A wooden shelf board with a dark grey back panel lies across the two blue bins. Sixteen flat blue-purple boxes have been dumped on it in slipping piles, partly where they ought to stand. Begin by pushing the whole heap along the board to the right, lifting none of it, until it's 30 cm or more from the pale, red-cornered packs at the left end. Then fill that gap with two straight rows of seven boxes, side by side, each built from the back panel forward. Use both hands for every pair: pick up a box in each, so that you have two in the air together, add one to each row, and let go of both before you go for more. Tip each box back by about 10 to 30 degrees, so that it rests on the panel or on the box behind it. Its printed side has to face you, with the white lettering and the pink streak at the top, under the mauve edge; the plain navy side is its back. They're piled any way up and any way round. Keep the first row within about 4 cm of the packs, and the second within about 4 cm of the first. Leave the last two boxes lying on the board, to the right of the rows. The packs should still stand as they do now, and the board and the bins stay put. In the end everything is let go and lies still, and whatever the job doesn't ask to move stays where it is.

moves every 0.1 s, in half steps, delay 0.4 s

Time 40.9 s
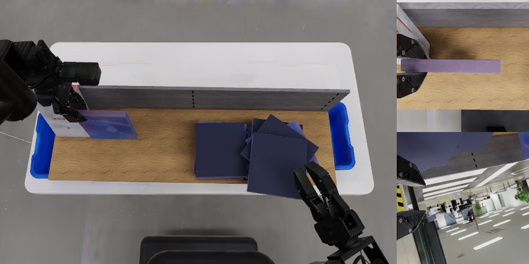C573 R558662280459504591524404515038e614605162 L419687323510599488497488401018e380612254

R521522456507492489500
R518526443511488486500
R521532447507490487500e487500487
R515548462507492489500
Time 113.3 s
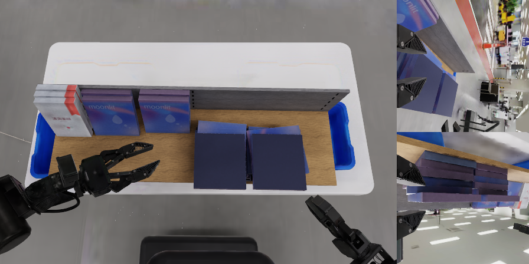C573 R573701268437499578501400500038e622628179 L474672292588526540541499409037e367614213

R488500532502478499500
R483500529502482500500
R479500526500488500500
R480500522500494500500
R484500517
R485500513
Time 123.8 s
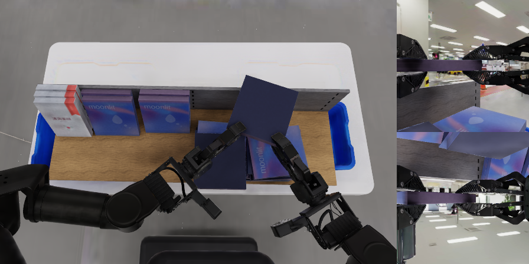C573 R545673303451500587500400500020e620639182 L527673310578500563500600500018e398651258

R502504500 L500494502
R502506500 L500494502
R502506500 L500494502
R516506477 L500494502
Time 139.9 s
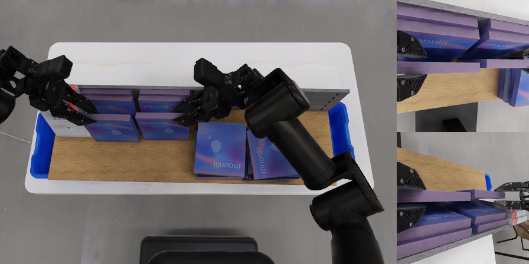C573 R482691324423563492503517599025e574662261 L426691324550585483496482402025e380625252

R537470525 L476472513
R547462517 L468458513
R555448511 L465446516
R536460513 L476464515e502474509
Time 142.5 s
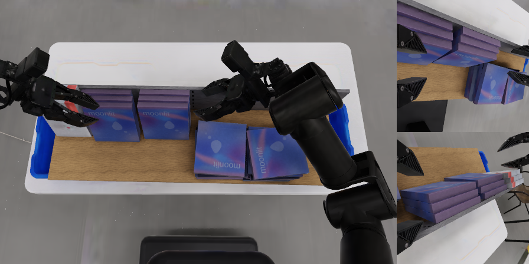C573 R498685330428568512535522591069e580661259 L436677319570571498511486402037e373619238

R505508497499524496500 L554496455509490481500
R509510496495526495500e551464512 L554496453507490481500
R524506504496534491500e551462512 L560492455509488480500
R526502502498536491500e535476506 L553494457509490481500
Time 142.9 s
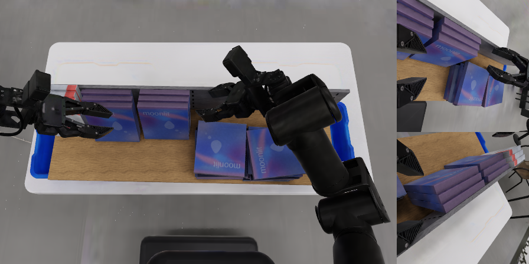C573 R501687331434571525552519583069e579664257 L446675312579561511520493402037e369616227

R528502503498540491500e517492498 L554494455509490481500
R530504503498542491500e498510491 L558492454509488480500
R529506501496538491500 L554494455507490481500
R523512497496536493500 L554494455509490480500
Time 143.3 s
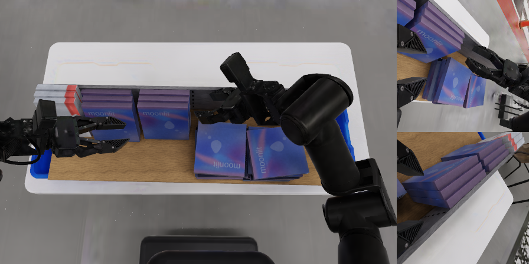C573 R501689331439573532562519576069e581663257 L457674304584549523528496404037e367613219

R517514498495534495500 L558492454509488478500
R509516496497526497500e524498487 L554494455507490481500
R509516498497528495500e542488489 L531496474502496490500
R523522497499532487500 L513496489
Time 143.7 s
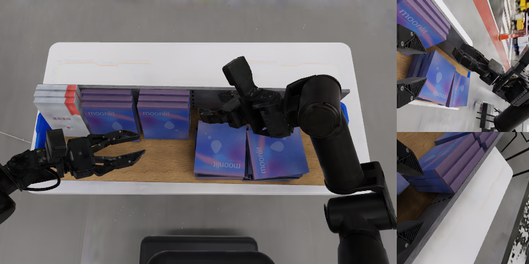C573 R507690332454576545580514559069e582664256 L467672298587535535537500407037e367612214

R514522493496534489500 L504496499
R512522493496536491500 L504496499
R506518493498534493500e494510490
R508520494498534493500e499504494
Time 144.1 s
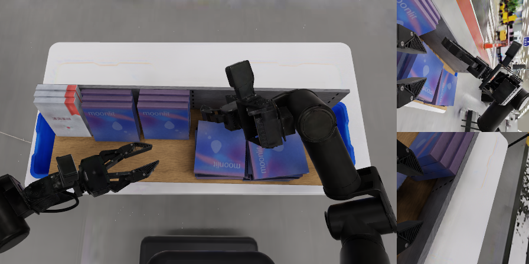C573 R512693333472579554593510534069e582667252 L473672292588527540541499409037e367613214

R515520495498534489500
R513520497498534491500
R509526496500522492500
R513532499500514490500
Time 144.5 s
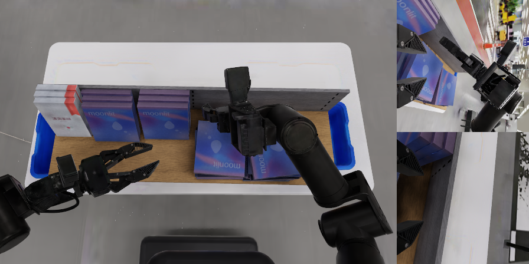C573 R515696333491581558600505507069e582667252 L473672292588527539541499409037e367613214

R502540492499506496500e509490504
R501544494
R499530477
R495516460498496500500
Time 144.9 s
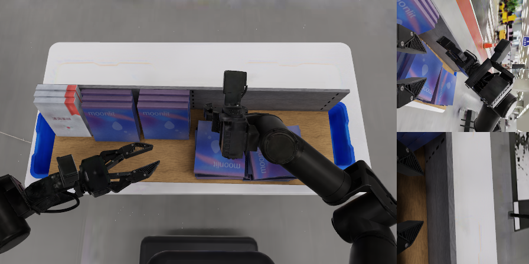C573 R517700333503582558600502491069e586663254 L474672292588527539541499409037e367613214

R490504455498494500500
R494504455499494498500e521494491
R493506453500494500500e523492491
R493508451499492498500
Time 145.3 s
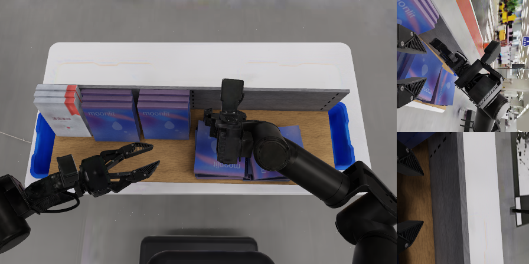C573 R517705329504581558600501492069e588663253 L474672292588527539541499409037e367613214

R493492461498494500500
R492478471
R521466497500494498500e544432531
R548462514501492496500
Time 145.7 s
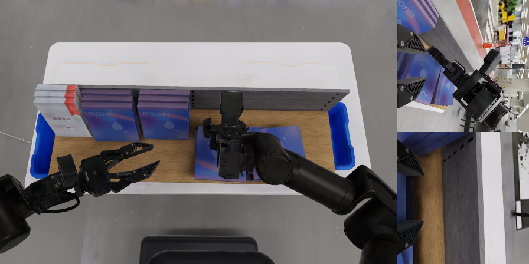C573 R516704322502581559600501495069e592660252 L474672292588527539541499409037e367613214

R569476521503494497500
R570490519502494499500
R574500516500494498500
R553498513e540460481
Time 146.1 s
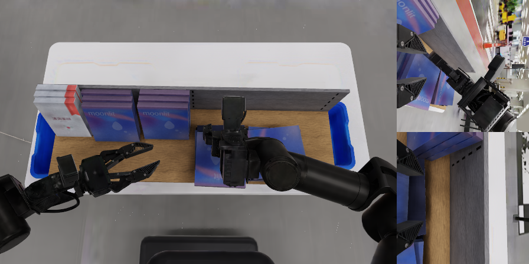C573 R519700320500582557600501499069e599652254 L474672292588527539541499409037e367613214

R554498513500496498500e538460480
R559500512500492500500
R578500519500494498500
R554498513
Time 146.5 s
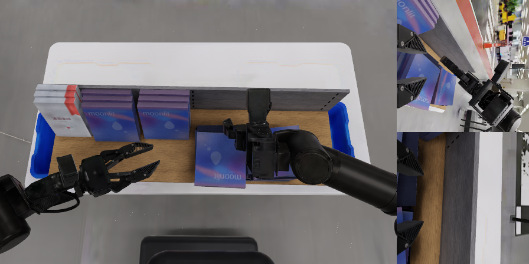C573 R532698324498582558600501502069e610644249 L474672292588527539541499409037e367613214

R554506513500498498500
R558516514500494500500
R553512513
R524524504
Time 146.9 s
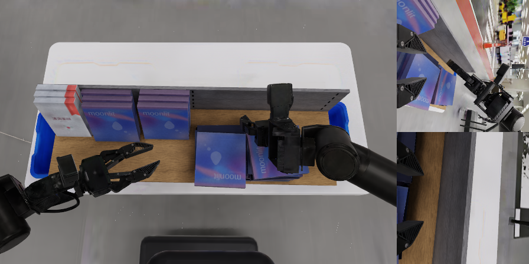C573 R544698326495582558600501508069e617636243 L474672292588527539541499409037e367613214

R506540499
R509538481
R506526466498504500500
R510512459498508500500
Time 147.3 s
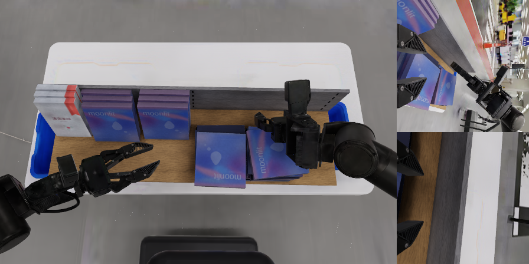C573 R552701329494581558600501509069e620634240 L474672292588527539541499409037e367613214

R509510455498508500500
R511508455498508500500
R510510451496508499500
R510510449496508499500
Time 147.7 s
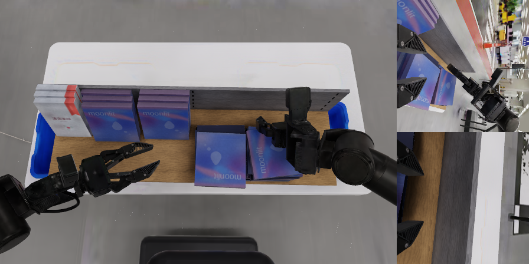C573 R554705325496581558600501506069e621634237 L474672292588527539541499409037e367613214

R510510449496508499500
R506510465
R500500482
R498490491
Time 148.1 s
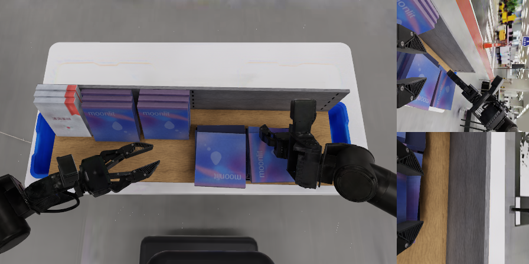C573 R556704317500581559600501499069e623632233 L474672292588527539541499409037e367613214

R499484498
R500480502
R500482502
R500484502e501504496
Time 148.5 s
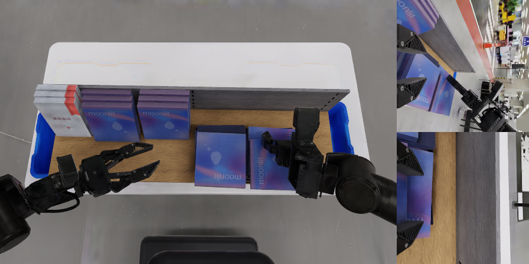C573 R557703313502582557600500497069e625631230 L474672292588527539541499409037e367613214

R500484502e501504496
R496488499
R494494499
R496496499
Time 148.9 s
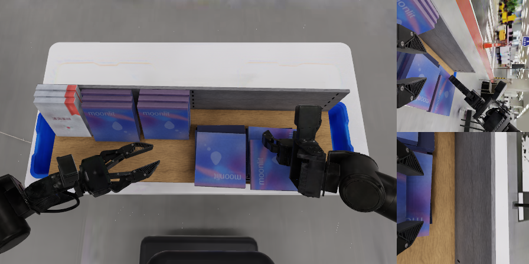C573 R557700314502582558600500497069e625630230 L474672292588527539541499409037e367613214

hold
hold
hold
hold
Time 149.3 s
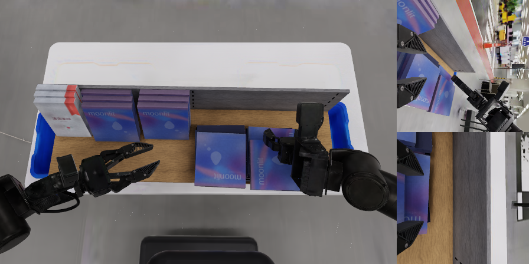C573 R557698314502582558600500497069e625629229 L474672292588527539541499409037e367613214

R524496495500498516468
R551492492500498533468
R587492490500502535475
R585494487498502534491
R584498485496504532500
R578502482496502534500
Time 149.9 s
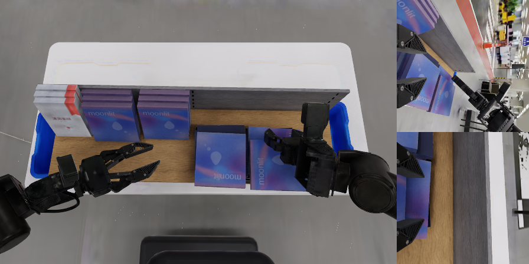C573 R561696313485580558598518500044e628620222 L474672292588527539541499409037e367613214

R568506475498502534500
R562508472496502534500
R548514462496502534500
R544516461496502534500
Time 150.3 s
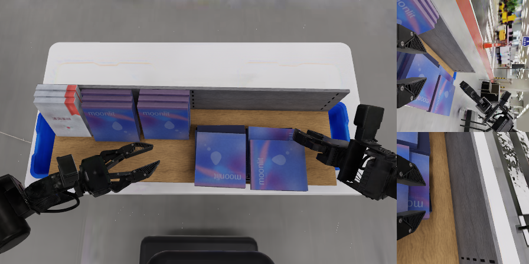C573 R574694311463573557589545501039e630605210 L474672292588527539541499409037e367613214

R535520455496500536500
R535518457497500536500
R532520454496500536500
R528522453496500536500
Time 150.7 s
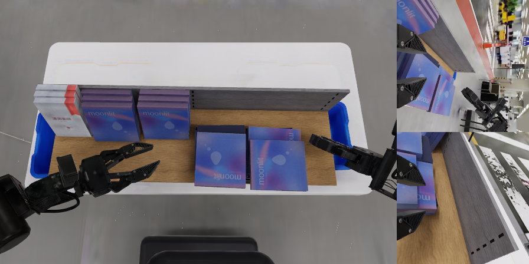C573 R581694304444561556574567502039e630601206 L474672292588527539541499409037e367613214

R520524449496500536500
R513528446495500538500
R500530438495500538500
R493534433496500536500
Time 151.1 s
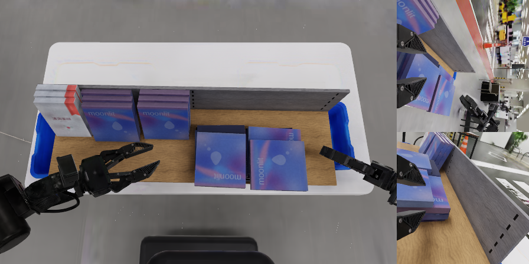C573 R585695297430545555555583503039e630603207 L474672292588527539541499409037e367613214

R489534434496500534500
R487534441495498528500
R489528452497498522500
R494518472497500512500
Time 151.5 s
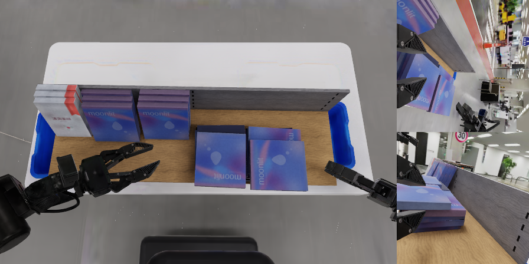C573 R585699286419524554530596502039e630610209 L474672292588527539541499409037e367613214

R496516474498500510500
R495512476499500512500
R494516474497500512500
R495512478498500508500
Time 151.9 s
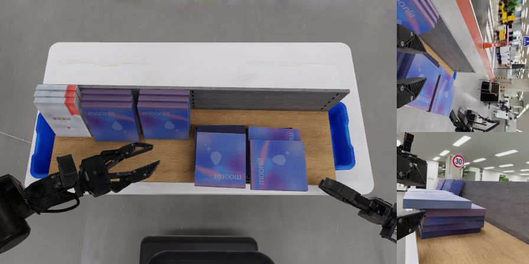C573 R582703277416510553513599502039e630619211 L474672292588527539541499409037e367613214

R496512481499500506500
R498510481498500508500
R498510481498500508500
R496510483498498508500
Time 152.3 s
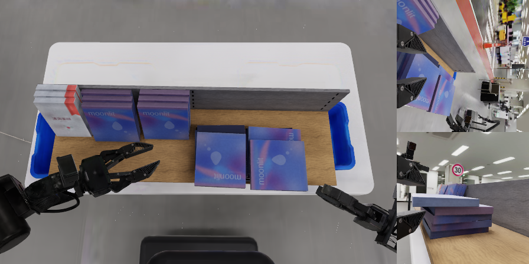C573 R581704274415504553506600501039e630622212 L474672292588527539541499409037e367613214

R497508487
R500508492
R501504494
R501504494
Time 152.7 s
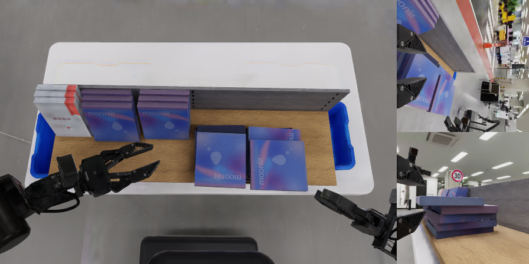C573 R580705271415499552500600501039e629624213 L474672292588527539541499409037e367613214

R501504494
R499504494
R499502496
hold
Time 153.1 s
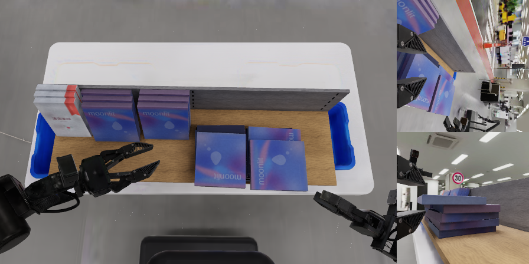C573 R580705271415499552499600501039e629625213 L474672292588527539541499409037e367613214

hold
hold
R483500504500512500500
R463500508500524500500
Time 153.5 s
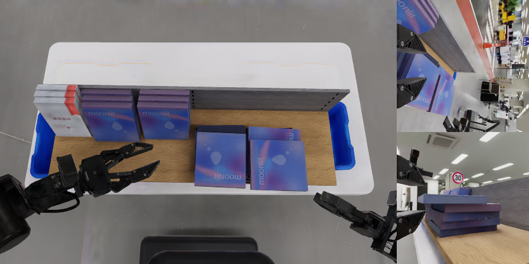C573 R580706271416499554500600501039e629625212 L474672292588527539541499409037e367613214

R454498503498522501500
R457498506498516501500
R478498507500510502500
R482498508
R478500513500504500500
R477498517
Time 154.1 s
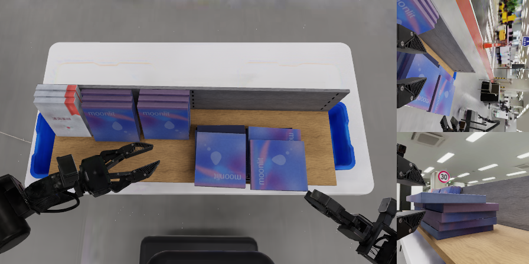C573 R573706272424499564500600501039e629624211 L474672292588527539541499409037e367613214

R487496511
R491496512
R490496514
R488496516
